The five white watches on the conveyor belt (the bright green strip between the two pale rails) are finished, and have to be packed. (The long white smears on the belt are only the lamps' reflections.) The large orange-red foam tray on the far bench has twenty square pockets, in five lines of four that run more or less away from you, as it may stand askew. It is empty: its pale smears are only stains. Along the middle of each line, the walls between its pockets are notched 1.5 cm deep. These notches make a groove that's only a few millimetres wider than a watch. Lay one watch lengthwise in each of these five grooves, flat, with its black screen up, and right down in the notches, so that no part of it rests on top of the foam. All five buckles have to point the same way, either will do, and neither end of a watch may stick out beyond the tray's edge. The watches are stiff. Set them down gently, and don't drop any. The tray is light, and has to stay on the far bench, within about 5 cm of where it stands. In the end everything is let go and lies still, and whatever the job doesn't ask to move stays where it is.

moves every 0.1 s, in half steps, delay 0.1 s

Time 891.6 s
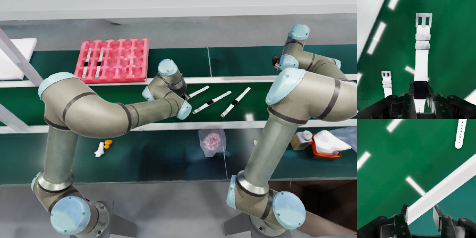C560 R643728456517597518427500568045 L510743428528594519443500582023

L273492737499428502490
L331496664499448502490
L285496665499442502490
L219492676499430502490
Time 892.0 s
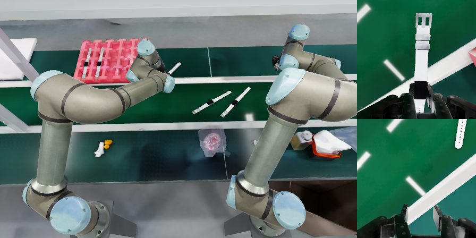C560 R643728456517597518427500568045 L478741462519594528418500557023

L248494651500440500490
L247496613500444500490
L230496593500442500490
L261496580500450500490
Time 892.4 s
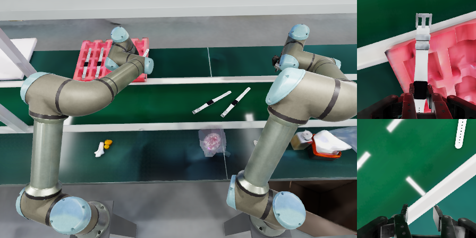C560 R643728456517597518427500568045 L431739488507594533402500522023

L321502543500464500490
L380502524499476502490
L400502519499478502490
L477506503
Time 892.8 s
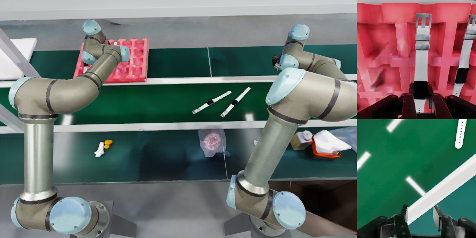C560 R643728456517597518427500568045 L397738497499594535400500497023

L500506500
L500506500
L501504498
L501504498
L501504498
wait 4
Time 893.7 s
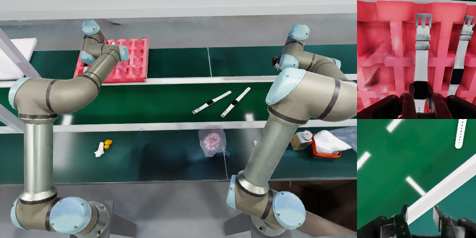C560 R643728456517597518427500568045 L395738497498594534400499496023

L500508500
L499516502
L499522502
L499522502
L500522500
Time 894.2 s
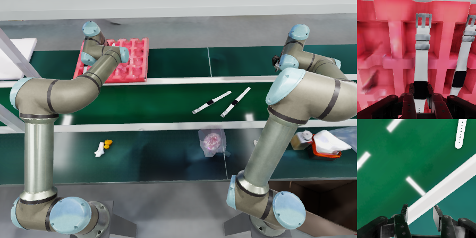C560 R643728456517597518427500568045 L395741498498594534400499496023

L500522500
L500522500
L500522500
L500518500
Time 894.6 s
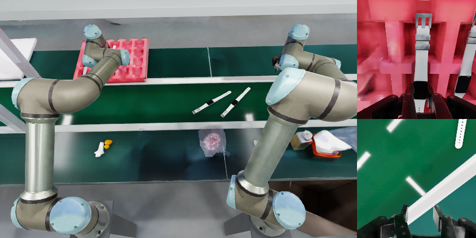C560 R643728456517597518427500568045 L395745497498594534400499496023

L500516500
L500510500
L500508500
hold
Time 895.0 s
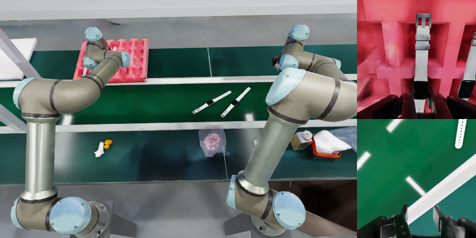C560 R643728456517597518427500568045 L395748497498594534400499496023

hold
L499500502499500497514
L499500502499500497509
L500500500501500498509
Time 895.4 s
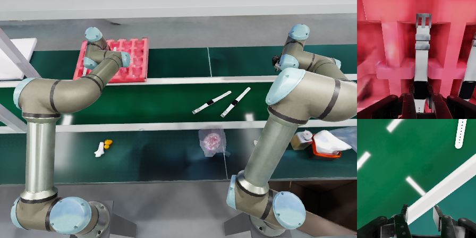C560 R643728456517597518427500568045 L395748497498594534400500496026

hold
hold
L501494503
L501496503
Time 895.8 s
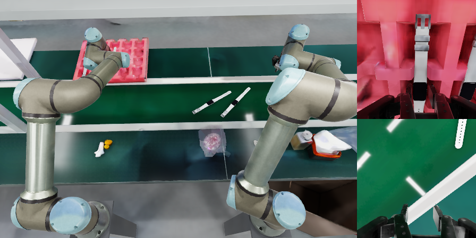C560 R643728456517597518427500568045 L395749497498594534400500496032

hold
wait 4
L500490500
L498480499
L498470499
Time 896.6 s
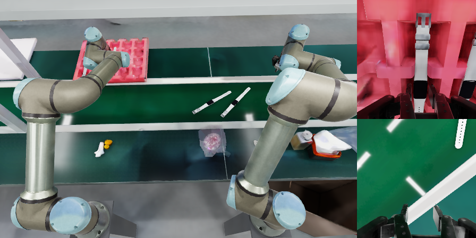C560 R643728456517597518427500568045 L395748498499594534400500496032

L500468500
L500470500
L500470500
L499470502
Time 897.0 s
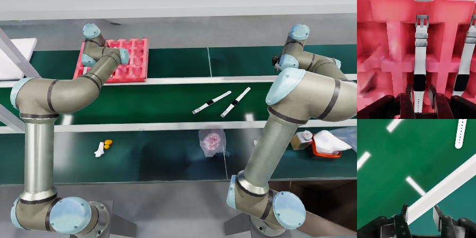C560 R643728456517597518427500568045 L395742497499594534400500496032

L501468503
L499470502500500500514
L500468500500500500514
L500480500500500500513
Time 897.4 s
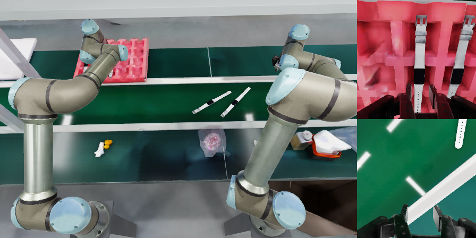C560 R643728456517597518427500568045 L395737497499594534400500496039

L500490500
hold
hold
L529500500500504500500
L606504492500516500500
